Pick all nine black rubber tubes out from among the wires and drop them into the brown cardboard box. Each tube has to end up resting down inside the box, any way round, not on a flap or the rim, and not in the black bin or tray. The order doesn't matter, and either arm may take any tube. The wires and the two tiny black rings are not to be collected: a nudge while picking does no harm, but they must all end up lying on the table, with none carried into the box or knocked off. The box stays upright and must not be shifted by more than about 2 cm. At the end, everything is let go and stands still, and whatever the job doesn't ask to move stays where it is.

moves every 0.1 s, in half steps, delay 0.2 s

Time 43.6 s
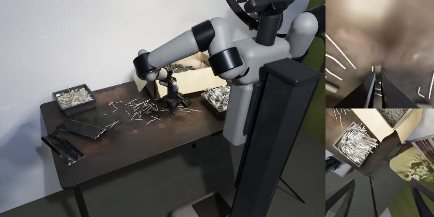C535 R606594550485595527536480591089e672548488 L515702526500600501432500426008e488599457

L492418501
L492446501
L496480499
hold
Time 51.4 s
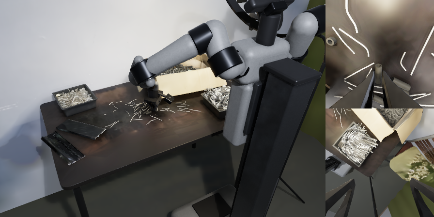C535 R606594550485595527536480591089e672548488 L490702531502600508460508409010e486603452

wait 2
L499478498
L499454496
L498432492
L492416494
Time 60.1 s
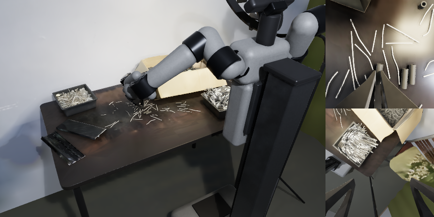C535 R606594550485595527536480591089e672548488 L473698535533590529565500424007e485612445

L493480492
L506498498
L511504496
L511502496
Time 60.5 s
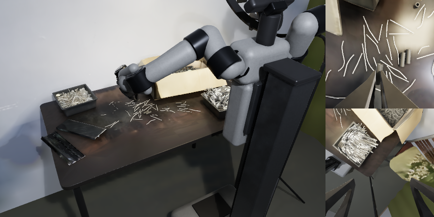C535 R606594550485595527536480591089e672548488 L467688533530590530565503424007e483605441

L512502498
L508500499
hold
hold
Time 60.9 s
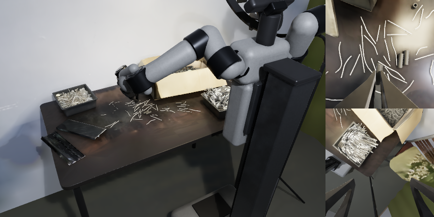C535 R606594550485595527536480591089e672548488 L469688532532590529565502424007e483605441

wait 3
L494478496
L489454491501502502500
L491428497501508510500
L491406511501512516500
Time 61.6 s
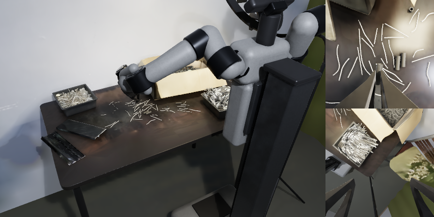C535 R606594550485595527536480591089e672548488 L471687532534590528564500424007e483604440

L516394541504518520500
L531398557504520524500
L555416571504524524500
L565426582504528526500
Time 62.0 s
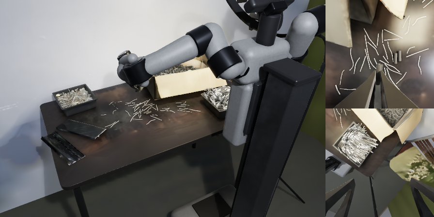C535 R606594550485595527536480591089e672548488 L471672534528592526559505419007e482596439

L572446590504528526500
L576458597504528526500
L579480600504526524500
L577494601504526524500
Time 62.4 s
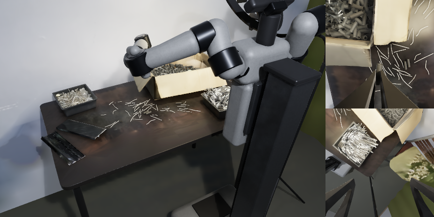C535 R606594550485595527536480591089e672548488 L485658551514596523539516409007e484594450

L573518596504524524500
L575532593503524522500
L565542578502522518500
L555546564501520516500
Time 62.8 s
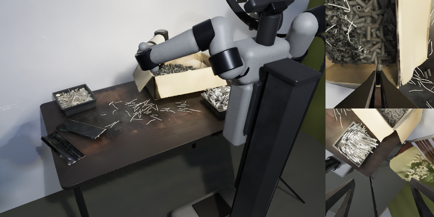C535 R606594550485595527536480591089e672548488 L500659570501597523519522404007e491598468

L537542549502514514500
L524542536503510510500
L511524522504506505519
L502514508501502502519
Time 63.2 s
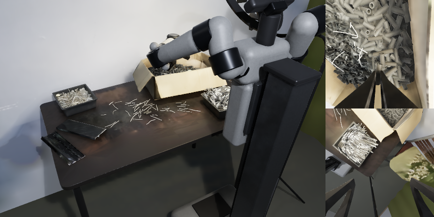C535 R606594550485595527536480591089e672548488 L510668581493597523505523403007e499602481

L496502506503502501512
L491498505
L493498504
L496498506
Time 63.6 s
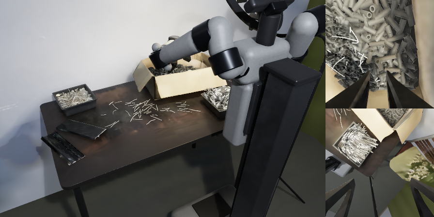C535 R606594550485595527536480591089e672548488 L511670582493597523504523403025e501604482

L497498503
hold
hold
hold
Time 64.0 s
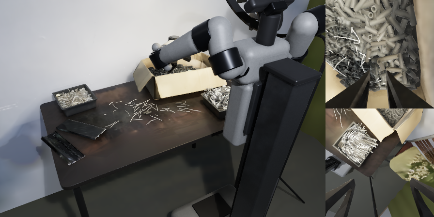C535 R606594550485595527536480591089e672548488 L511670583493597524503524403025e501604482

L491476486498504501523
L484450471496510501523
L470436440492516501513
L460428423490520501500
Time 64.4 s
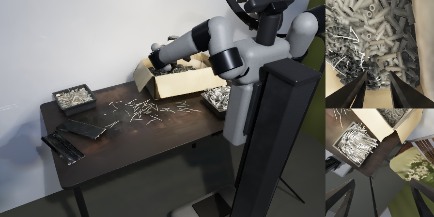C535 R606594550485595527536480591089e672548488 L510669581493597524501524403040e499602480

L442452399488522502500
L433474385488524502500
L433502379486526502500
L435524378485528501500
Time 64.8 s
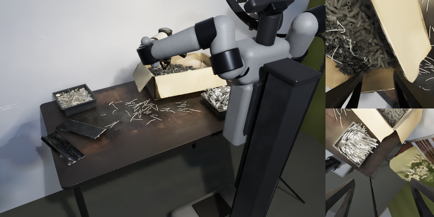C535 R606594550485595527536480591089e672548488 L503656566496598520484519403047e490592467

L444548386485528501500
L448564391487526500500
L458584404487526500500
L463594413487526500500
